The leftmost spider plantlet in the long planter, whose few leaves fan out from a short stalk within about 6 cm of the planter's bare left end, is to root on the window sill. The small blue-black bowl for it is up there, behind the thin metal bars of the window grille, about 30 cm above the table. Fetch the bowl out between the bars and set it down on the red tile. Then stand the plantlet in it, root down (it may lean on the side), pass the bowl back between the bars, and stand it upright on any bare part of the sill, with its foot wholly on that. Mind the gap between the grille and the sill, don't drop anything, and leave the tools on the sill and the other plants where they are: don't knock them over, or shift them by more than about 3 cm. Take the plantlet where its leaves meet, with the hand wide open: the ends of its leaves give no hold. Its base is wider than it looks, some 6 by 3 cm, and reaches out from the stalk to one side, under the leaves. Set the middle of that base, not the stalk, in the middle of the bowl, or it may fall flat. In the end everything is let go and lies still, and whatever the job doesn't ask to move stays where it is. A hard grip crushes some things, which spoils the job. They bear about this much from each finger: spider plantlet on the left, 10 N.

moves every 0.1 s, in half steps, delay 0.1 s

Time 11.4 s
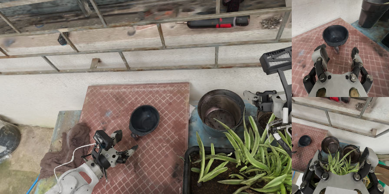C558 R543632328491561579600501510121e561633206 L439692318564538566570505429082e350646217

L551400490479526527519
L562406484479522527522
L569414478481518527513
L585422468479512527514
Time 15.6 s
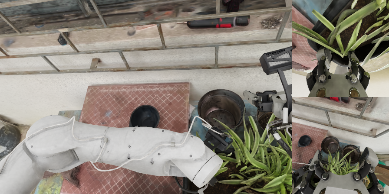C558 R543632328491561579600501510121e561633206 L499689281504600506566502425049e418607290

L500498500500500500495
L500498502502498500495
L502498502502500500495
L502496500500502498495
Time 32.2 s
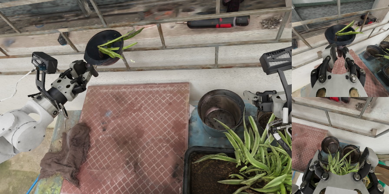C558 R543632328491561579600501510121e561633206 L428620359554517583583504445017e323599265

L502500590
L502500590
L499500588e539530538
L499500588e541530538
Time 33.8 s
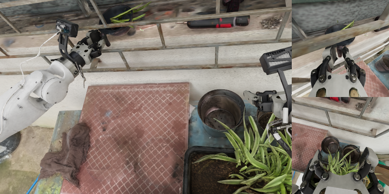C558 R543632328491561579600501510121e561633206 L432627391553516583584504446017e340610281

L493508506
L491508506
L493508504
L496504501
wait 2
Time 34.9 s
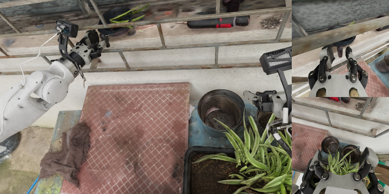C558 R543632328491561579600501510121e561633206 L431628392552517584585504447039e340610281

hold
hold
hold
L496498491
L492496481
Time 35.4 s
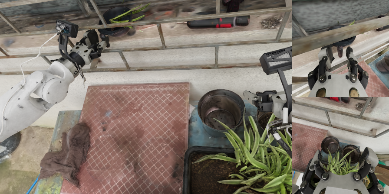C558 R543632328491561579600501510121e561633206 L430628392552517584585504447040e338609280

L481490463
L474486448
L466484440500502498512
L467482434500502498512
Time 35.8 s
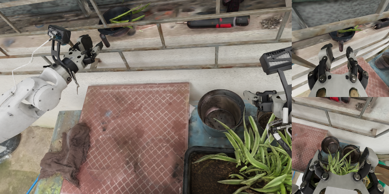C558 R543632328491561579600501510121e561633206 L423626382552517584585504447047e330605272

L458482423500502500537
L453482412500502500531
L455486420500500500540
L464488430500502500533
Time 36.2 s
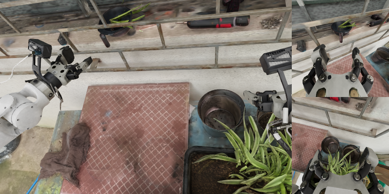C558 R543632328491561579600501510121e561633206 L414623368551517584585504447088e321599262

L479492451500502500532
L487494468500502500517
L498496482500502500507
L503498493
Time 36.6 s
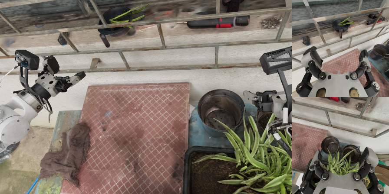C558 R543632328491561579600501510121e561633206 L410622362552517584585504447119e317594255

L507498494
L505498497
L505498497
L505498497
L505498497
L503498497
hold
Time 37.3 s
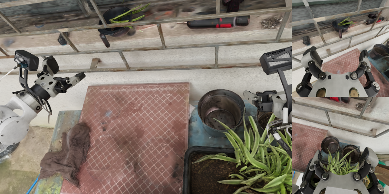C558 R543632328491561579600501510121e561633206 L411622361552517584584504447119e317593255

hold
hold
hold
hold
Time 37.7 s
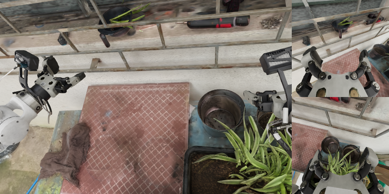C558 R543632328491561579600501510121e561633206 L411622361552517584584504447119e317593255

hold
hold
hold
hold
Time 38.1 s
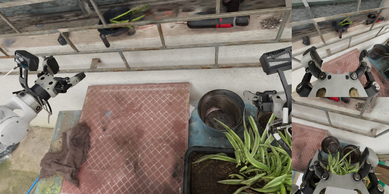C558 R543632328491561579600501510121e561633206 L411622361552517584584504446119e317593255

hold
hold
hold
hold
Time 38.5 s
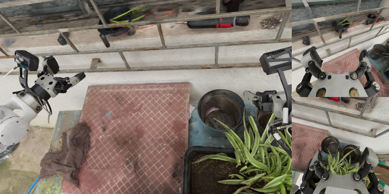C558 R543632328491561579600501510121e561633206 L411622361552517584584504446119e317593255

done
